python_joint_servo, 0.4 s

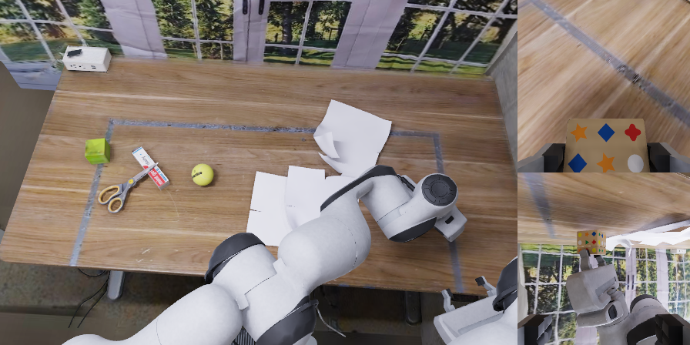R joints -34 26 -39 -154 90 74 50, 274 -479 142, 93 37 0, -37 93 0, 76. L joints -52 63 -5 -61 8 143 34, 483 -428 84, 20 -25 -95, -74 -67 2, 55. Camera 68 -6 1128, 44 2 -90, 6 -100 0
right.servo_j([-0.593, 0.459, -0.682, -2.685, 1.571, 1.284, 0.875])
right.gripper.move(0.076)
left.servo_j([-0.900, 1.099, -0.086, -1.072, 0.148, 2.493, 0.588])
left.gripper.move(0.055)

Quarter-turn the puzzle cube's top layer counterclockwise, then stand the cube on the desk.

right.servo_j([-0.595, 0.465, -0.680, -2.679, 1.565, 1.285, 0.876])
right.gripper.move(0.078)
left.servo_j([-0.916, 1.126, -0.067, -1.035, 0.164, 2.497, 0.564])
left.gripper.move(0.047)
